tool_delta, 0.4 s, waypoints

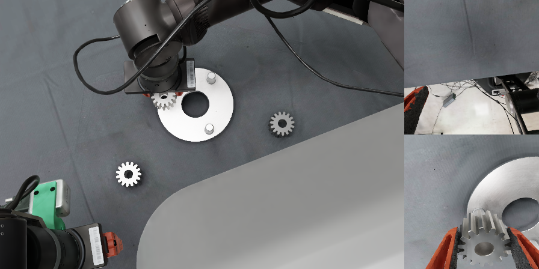R -65 708 202, 0 100 -1, 100 0 3, 43. L -164 597 -55, 6 100 -8, 97 -4 22, 99. Camera 770, 0 98 18, 100 0 0

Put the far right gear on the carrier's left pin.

R500500508500500500457
